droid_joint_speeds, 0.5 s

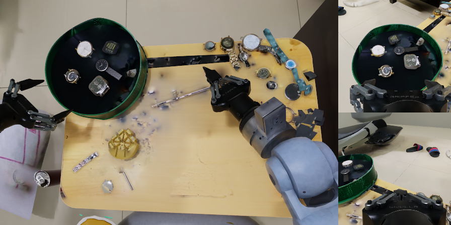R joints -63 72 8 93 11 -20 -10, 518 -42 108, 74 48 -47, 53 -84 -3, 0. L joints 67 -43 -25 -91 -13 25 40, 464 313 97, 51 -41 -75, -68 -73 -6, 103. Camera 310 -9 694, 18 8 -98, 1 -100 -8

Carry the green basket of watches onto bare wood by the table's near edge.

[0.37, 0.10, -0.23, -0.43, 0.01, 0.19, -0.17, 1.00, -0.56, 0.13, 0.37, 0.53, 0.19, -0.35, 0.55, 0.00]
